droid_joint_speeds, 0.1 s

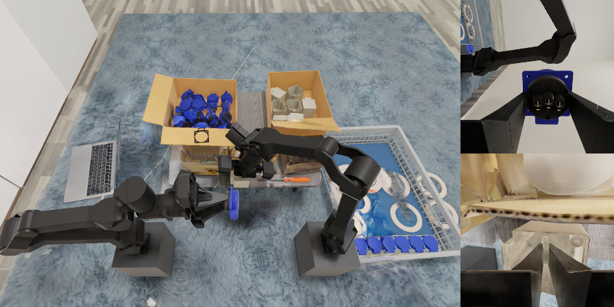R joints 49 102 67 -42 -7 50, 221 -17 40, 6 26 -96, 1 -97 -26, 3. L joints -80 29 23 12 8 -91, 23 30 285, 4 -100 8, 0 8 100, 38. Camera -197 15 822, 55 0 -84, 0 -100 0

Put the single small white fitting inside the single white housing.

[0.02, 0.04, -0.03, 0.06, 0.00, 0.02, 1.00, 0.00, 0.00, 0.00, 0.00, 0.00, 0.00, 0.64]
